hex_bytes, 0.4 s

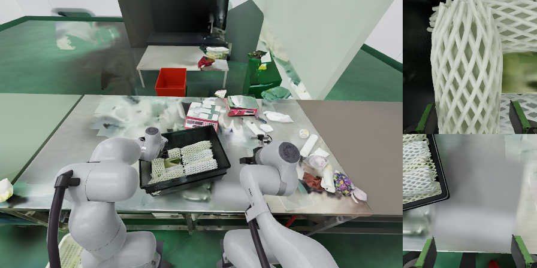R 272 709 449, -3 89 46, 100 1 4, 88. L -281 975 610, -9 99 7, 96 7 28, 86. Camera 1099, 2 74 67, 100 -2 0

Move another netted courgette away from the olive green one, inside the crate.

8008008008008008000007FF8028B080E80A801125
